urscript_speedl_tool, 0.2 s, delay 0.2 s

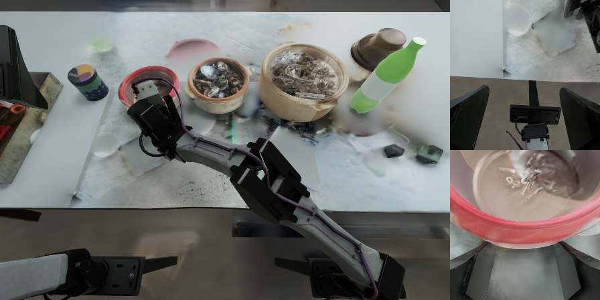R -223 544 405, -36 37 85, 91 -4 40, 71. L -360 259 226, -2 88 47, 100 1 2, 85. Camera 564, 0 89 45, 100 0 0

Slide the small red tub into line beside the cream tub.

speedl(in_tool([-0.011, -0.033, -0.016, 0.06, 0.00, 0.03]), a=5) # right
rq_move(49) # right
speedl(in_tool([0.000, 0.000, 0.000, 0.00, 0.00, 0.00]), a=5) # left
rq_move(3) # left
